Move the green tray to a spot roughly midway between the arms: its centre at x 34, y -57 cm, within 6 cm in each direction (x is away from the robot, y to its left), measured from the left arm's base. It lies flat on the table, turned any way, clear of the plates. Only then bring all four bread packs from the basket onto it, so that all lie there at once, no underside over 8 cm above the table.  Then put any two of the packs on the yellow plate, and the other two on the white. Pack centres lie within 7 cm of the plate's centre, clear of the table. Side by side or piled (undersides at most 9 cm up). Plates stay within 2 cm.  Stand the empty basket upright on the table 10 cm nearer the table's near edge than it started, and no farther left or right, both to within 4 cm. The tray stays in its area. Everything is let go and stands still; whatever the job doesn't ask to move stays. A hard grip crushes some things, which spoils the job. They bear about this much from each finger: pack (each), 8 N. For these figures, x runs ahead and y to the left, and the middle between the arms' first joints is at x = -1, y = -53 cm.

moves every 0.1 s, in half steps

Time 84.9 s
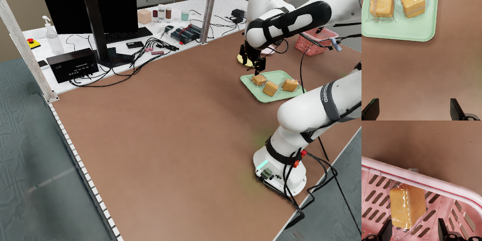C548 R807664668491599489568514572061e869555579 L600633456528595513543500409089e626522345

R485498484491498504500
R495490487492498501500
R498490488492500501500
R500490487492500501500
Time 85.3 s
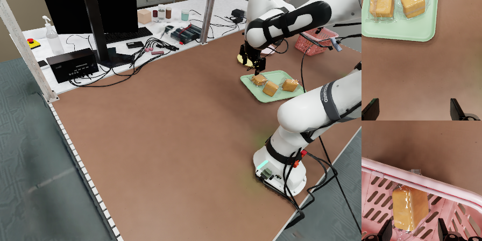C548 R807665667491599488567515573061e869556579 L600633456528595513543500409089e626522345

R496490489493500503500
R495492491
R496496495
R497498497
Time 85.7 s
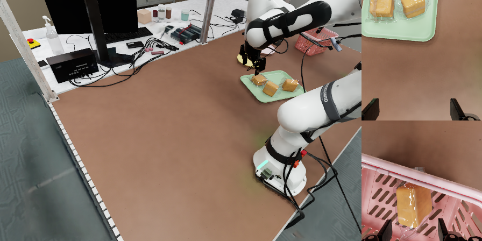C548 R806664666490598485567517572061e869556580 L600633456528595513543500409089e626522345

hold
hold
hold
hold
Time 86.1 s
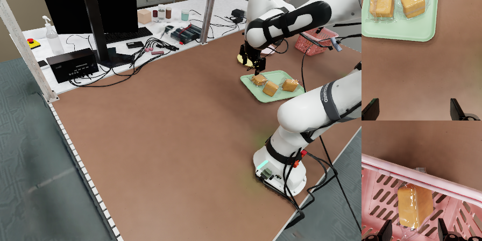C548 R806664666489598485567518572061e869556580 L600633456528595513543500409089e626522345

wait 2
R491490488513500489500
R482482475526502477500
R475478469541504461500
R476480464555506447500
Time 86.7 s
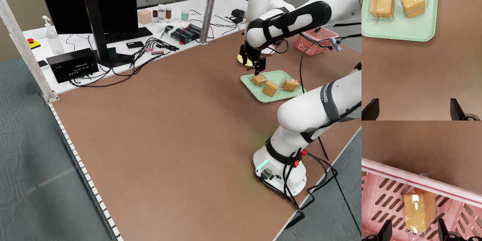C548 R801660665495600495568507573061e867552577 L600633456528595513543500409089e626522345

R485492465549504449500
R494500468541504457500
R511516479527504470500
R519528493518504480500
